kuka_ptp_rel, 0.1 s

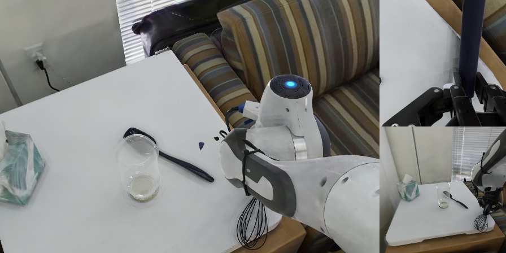R joints 67 64 -55 -130 90 132 -159, 464 3 23, 1 1 -100, -98 -22 -1, 22. Camera 381 515 929, 28 -52 -81, -88 -47 0

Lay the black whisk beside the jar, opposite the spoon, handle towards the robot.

PTP_REL {A1 2.13, A2 -1.22, A3 -1.95, A4 -0.28, A5 -2.24, A6 -0.64, A7 6.09}
GRIP(0.1)
